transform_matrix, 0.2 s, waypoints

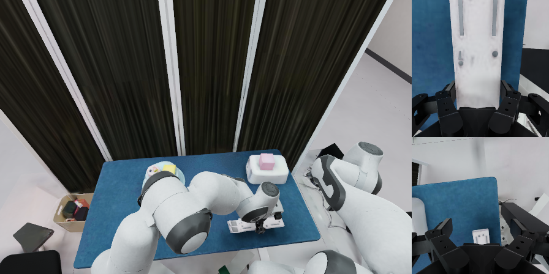R 312 -506 290, 0 0 -100, -100 1 0, 85. L 299 -246 72, 0 -2 -100, -99 -11 0, 61. Camera -111 20 1106, 69 -2 -72, -1 -100 2
right matrix: -0.015 -1.000 -0.004 0.312 -1.000 0.015 0.002 -0.506 -0.002 0.004 -1.000 0.290; gripper: 0.085
left matrix: 0.113 -0.994 0.001 0.299 -0.993 -0.113 -0.015 -0.246 0.015 0.000 -1.000 0.072; gripper: 0.061

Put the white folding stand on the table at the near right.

right matrix: -0.014 -1.000 -0.004 0.312 -1.000 0.014 0.002 -0.506 -0.002 0.004 -1.000 0.290
left matrix: 0.114 -0.993 -0.001 0.304 -0.993 -0.114 0.002 -0.250 -0.002 0.001 -1.000 0.059; gripper: 0.021
